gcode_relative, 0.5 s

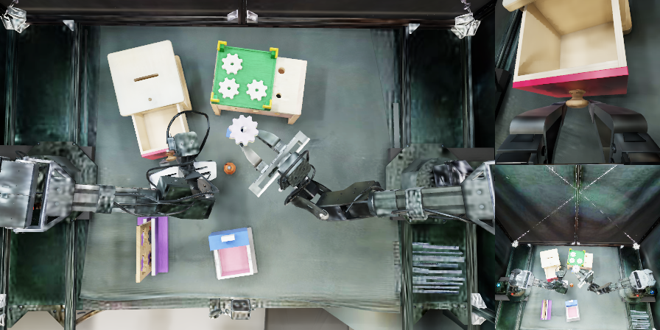R 98 -3 219, 66 75 0, -75 66 0, 17. L 54 173 54, 47 44 -76, 23 -90 -38, 26. Camera -2 2 884, 6 -2 -100, 0 -100 2

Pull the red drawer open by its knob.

T1 G91 G1 X0.0 Y0.0 Z0.0 A0.0 B0.0 C0.0 S0.0
T2 G91 G1 X-0.5 Y0.2 Z-0.1 A-0.3 B0.0 C0.2 S49.5
